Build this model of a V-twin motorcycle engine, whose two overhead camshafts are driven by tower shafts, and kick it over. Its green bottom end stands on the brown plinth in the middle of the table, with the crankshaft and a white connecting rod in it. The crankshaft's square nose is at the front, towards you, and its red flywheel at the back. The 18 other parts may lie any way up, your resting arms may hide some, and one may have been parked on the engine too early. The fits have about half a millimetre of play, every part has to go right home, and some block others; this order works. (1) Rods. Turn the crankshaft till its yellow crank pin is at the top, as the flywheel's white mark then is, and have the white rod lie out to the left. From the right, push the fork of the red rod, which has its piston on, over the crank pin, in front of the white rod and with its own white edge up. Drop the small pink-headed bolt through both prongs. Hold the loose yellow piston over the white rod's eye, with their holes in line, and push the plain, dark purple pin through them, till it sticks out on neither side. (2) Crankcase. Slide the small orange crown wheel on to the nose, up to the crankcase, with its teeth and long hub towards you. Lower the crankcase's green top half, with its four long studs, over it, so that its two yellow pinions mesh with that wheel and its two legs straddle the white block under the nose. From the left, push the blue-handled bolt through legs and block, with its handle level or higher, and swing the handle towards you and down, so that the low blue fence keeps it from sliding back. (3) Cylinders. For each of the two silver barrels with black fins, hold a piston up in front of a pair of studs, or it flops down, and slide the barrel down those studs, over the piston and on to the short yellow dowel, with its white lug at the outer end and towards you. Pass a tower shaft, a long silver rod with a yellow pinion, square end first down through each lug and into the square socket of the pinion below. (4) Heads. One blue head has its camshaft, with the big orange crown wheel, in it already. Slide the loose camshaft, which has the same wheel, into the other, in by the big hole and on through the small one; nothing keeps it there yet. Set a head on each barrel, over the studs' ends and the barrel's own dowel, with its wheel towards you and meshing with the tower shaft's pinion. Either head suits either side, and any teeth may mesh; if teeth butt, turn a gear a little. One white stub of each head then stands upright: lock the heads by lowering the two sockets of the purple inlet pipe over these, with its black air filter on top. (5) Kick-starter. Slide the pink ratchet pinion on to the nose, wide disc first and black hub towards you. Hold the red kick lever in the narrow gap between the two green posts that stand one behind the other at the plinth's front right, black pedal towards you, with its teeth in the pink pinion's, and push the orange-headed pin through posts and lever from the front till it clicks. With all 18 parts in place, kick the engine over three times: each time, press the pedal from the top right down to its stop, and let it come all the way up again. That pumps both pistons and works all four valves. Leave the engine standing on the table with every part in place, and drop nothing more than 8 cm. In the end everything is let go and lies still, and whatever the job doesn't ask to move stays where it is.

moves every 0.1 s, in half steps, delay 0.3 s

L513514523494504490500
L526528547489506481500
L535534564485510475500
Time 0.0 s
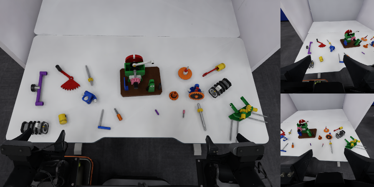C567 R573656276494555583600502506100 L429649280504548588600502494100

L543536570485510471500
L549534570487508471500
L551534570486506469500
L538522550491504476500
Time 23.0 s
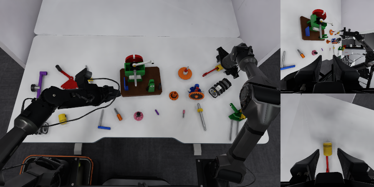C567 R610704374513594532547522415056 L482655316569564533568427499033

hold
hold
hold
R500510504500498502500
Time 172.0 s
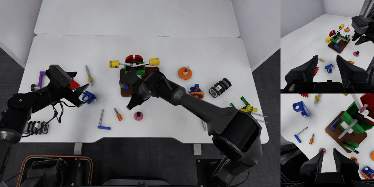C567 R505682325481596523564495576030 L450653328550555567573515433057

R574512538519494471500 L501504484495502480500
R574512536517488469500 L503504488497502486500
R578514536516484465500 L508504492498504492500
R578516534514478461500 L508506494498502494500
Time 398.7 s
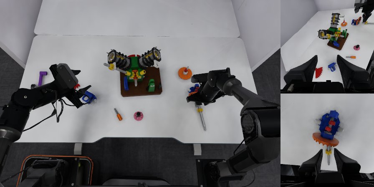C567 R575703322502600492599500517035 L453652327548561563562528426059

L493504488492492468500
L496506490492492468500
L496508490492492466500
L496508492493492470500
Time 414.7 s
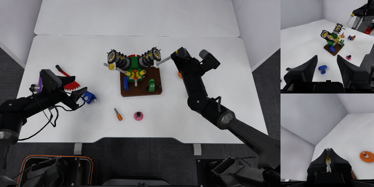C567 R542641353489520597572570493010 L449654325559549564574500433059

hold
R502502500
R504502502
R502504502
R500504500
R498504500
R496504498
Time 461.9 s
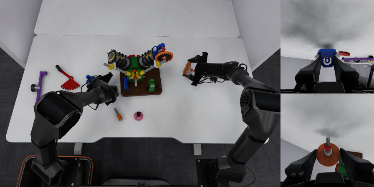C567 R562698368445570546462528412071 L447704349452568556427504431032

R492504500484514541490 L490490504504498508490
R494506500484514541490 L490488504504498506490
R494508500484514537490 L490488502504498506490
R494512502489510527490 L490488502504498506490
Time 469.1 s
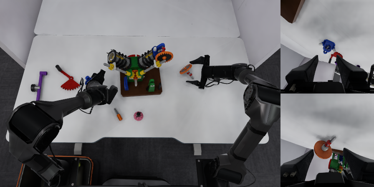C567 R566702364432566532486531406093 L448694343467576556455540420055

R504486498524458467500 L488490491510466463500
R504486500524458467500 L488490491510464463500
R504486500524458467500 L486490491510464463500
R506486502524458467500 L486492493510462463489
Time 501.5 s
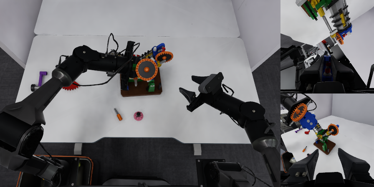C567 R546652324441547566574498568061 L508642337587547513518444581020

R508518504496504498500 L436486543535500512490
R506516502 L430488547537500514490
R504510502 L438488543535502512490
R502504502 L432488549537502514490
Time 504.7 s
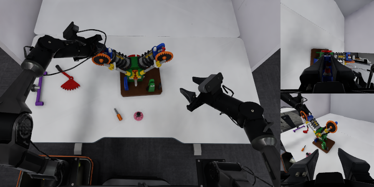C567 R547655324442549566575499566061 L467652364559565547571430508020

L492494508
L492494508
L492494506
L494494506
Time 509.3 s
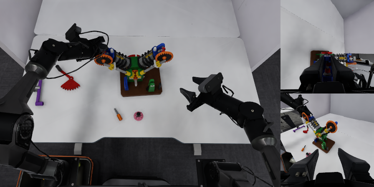C567 R547655324442549566575499566061 L469654365558563551571430506020

L508510502
L508508502
L506506502
L506506502
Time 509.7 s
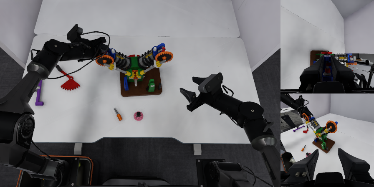C567 R547655324442549566575499566061 L470655365558563551571430506020

L506506502
L506506502
L506506502
L506506500
L500500500
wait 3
L500500500500500500523
L500500500500500500523
L500500500500500500518
L496502500
L494502500
L494502500
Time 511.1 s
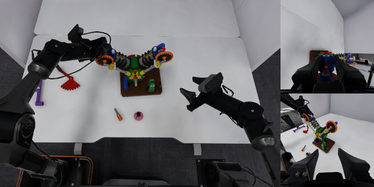C567 R547655324442549566575499566061 L471655365559563551571429506041

L496502500
L496502500
L496502500
L496502500
hold
L486488491
L475476481
L455466476494494500500
L441460473488488497500
L429476477480480497500
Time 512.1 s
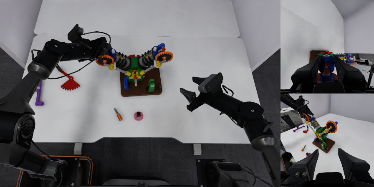C567 R547655324442549566575499566061 L469654365558563552571430505041

L419488486476474497500
L432494493478478499500
L434510493478476499500
L434522493476476501500
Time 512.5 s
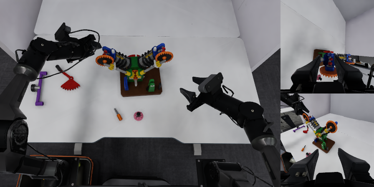C567 R547655324442549566575499566061 L457651362553567552570431518041

L446524493478480501500
L444534493476480501500
L442544493474478501500
L446542493478480501500
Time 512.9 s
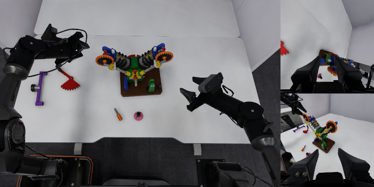C567 R547655324442549566575499566061 L446653362545574551567435536041

L443546491476478501518
L439552489474476501518
L445550487476478501509
L443556485474476501500
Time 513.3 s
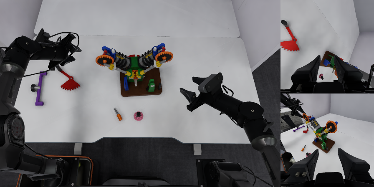C567 R547655324442549566575499566061 L437660362538580547563441550050

L443558481472476503500
L447556481474478501500
L445558477472476501500
L441558475472474503500
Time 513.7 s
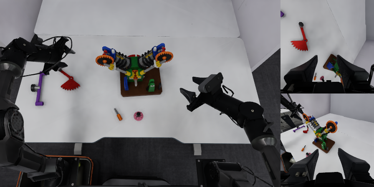C567 R547655324442549566575499566061 L427668361530586542557449565059

L449552476474478503500
L445554475474476503500
L443556475474474503500
L447548477476476503500
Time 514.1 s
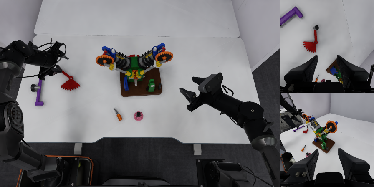C567 R547655324442549566575499566061 L417677358523591533548460578059

L443548475476474503500
L439548475476474503500
L445542477478476503500
L441544475478474505500
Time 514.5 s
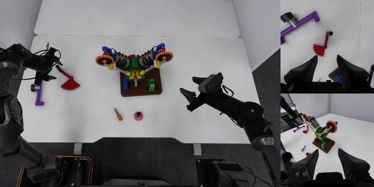C567 R547655324442549566575499566061 L408685355516595525538471588059

L437544473478472505500
L437542473478472505500
L431540473478472507500
L429538473478470507500
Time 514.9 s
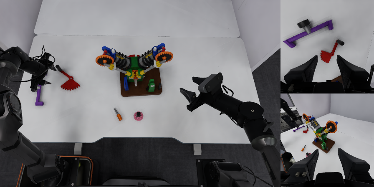C567 R547655324442549566575499566061 L398693352511598516526482595059

L435532475482472507500
L441524479484474507500
L447516485488478505500
L455510488490480504500
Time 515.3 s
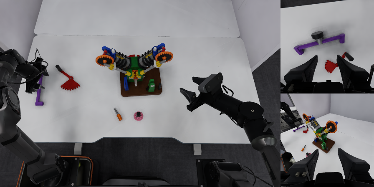C567 R547655324442549566575499566061 L387700349505600507512492599059

L461508488492482504500
L469506487492486502500
L475506489494488502500
L479504489494490500500
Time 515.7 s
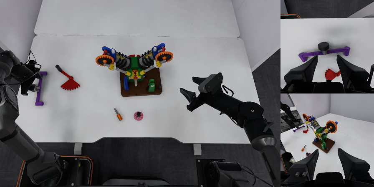C567 R547655324442549566575499566061 L379703347501600504502496600059

L486502491494492500500
L486500493494492500500
L486500493496492500500
L482500491496490500500
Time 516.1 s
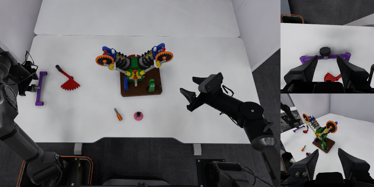C567 R547655324442549566575499566061 L376704347500600502497498600059

L486500491496492500500
L492500492496494500500
L498500492496496500500
L500500492
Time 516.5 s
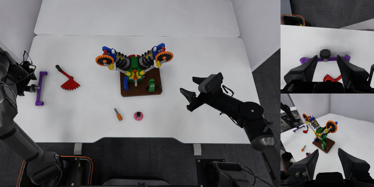C567 R547655324442549566575499566061 L374704347499600502494498600059

L500498492
L500500492
L500498494
hold
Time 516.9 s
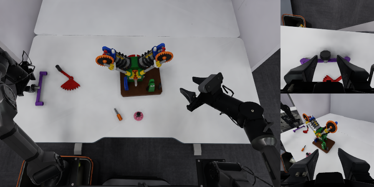C567 R547655324442549566575499566061 L373704346498600501493499600059

hold
hold
hold
L500512500
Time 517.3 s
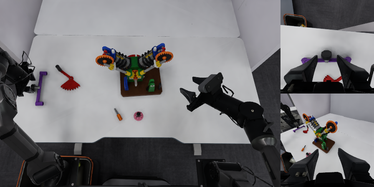C567 R547655324442549566575499566061 L373704346499600500492500600059

L500522500500498500500
L500528500
L500522498
L500522498500498500500
L502522498
L502524498
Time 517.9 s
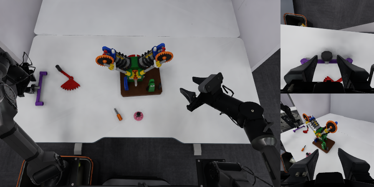C567 R547655324442549566575499566061 L373706345499600499492501600059

L502520498
L502520498
L502522498
L502518498
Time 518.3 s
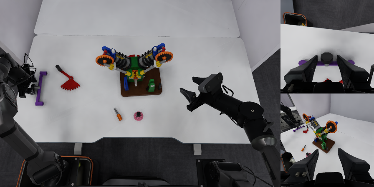C567 R547655324442549566575499566061 L373708345499600499491501600059

L502514498
L502510498
L502508498
L502508498
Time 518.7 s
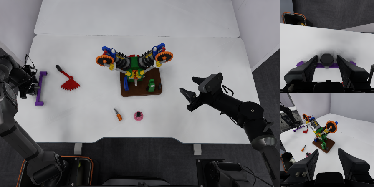C567 R547655324442549566575499566061 L373710345499600499491501600059

L502508498
L502504500
hold
hold
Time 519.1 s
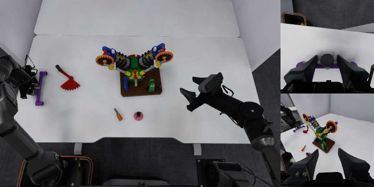C567 R547655324442549566575499566061 L373711345499600499491501600059

hold
L500500500500500500460
L500500500500500500460
L500500500500500500460
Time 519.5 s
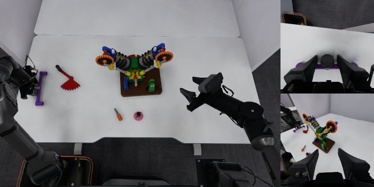C567 R547655324442549566575499566061 L373711345499600499491501600059

L500500500500500500465
L500500500500500500465
L500500500500500500465
hold
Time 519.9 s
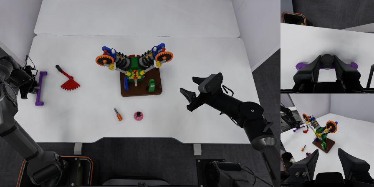C567 R547655324442549566575499566061 L373711345499600499491501600036

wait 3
L502476500
L502450500
L515444527510512502490
L527444555520522503490
L523456553520520503490
L533460564524522501490
L540458574530524501490
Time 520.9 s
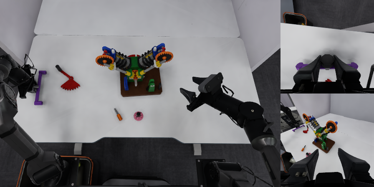C567 R547655324442549566575499566061 L374707346499600501494499600036

L538458574530524503490
L546454578532526502490
L552452578532526502490
L547456568530522501490
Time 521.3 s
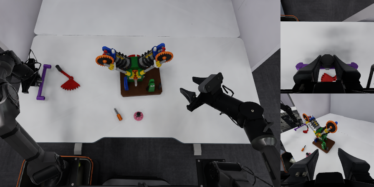C567 R547655324442549566575499566061 L380704355500599512506488599036

L551454568530522501490
L557454567532522500490
L557456563530522501490
L563454563530522503490
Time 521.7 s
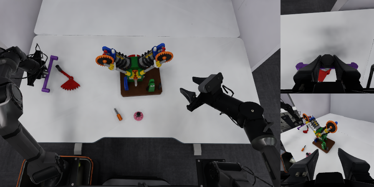C567 R547655324442549566575499566061 L387700364502597525518475595036

L567452563530522503490
L567452561532522502490
L571448561532522502490
L571446559532520502490
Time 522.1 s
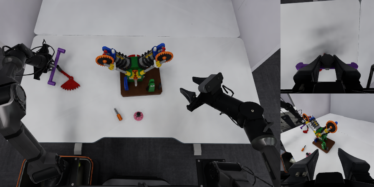C567 R547655324442549566575499566061 L397696373505593538529463588036

L571446557532520504490
L573442555532520504490
L575440552534520506490
L571440551532518506490
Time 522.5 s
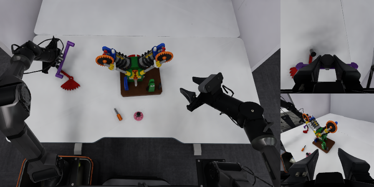C567 R547655324442549566575499566061 L408691382509586550539451578036

L572438549532518508490
L572434547534518508490
L572430545534518508490
L584420544539520510490
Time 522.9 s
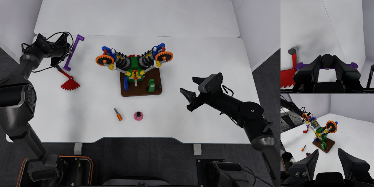C567 R547655324442549566575499566061 L420686388512579560549442566036

L594412546543522512490
L602402543547522516490
L604398539549520520490
L598394531549516524490
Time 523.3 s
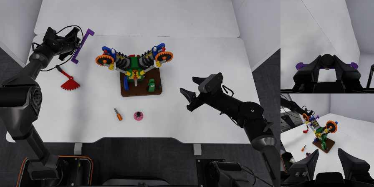C567 R548655324442549566575499566061 L433678395516568571559435549036

L591394524547514526490
L585392516545510526490
L583390510547508526490
L582380504549508526490
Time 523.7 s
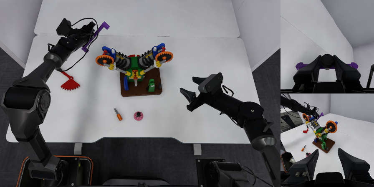C567 R547655324442549566575499566061 L450666400518553583571435526036

L584372500551508526490
L583374486549504528490
L577380476545498530490
L568394465538492532490
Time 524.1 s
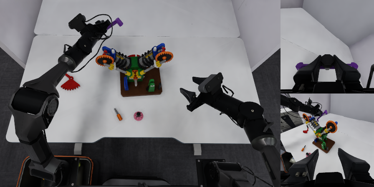C567 R547655324442549566575499566061 L465655400517537591582444508036

L560406455532488531490
L548420456525488527490
L544434448519488527490
L543444442513488527490
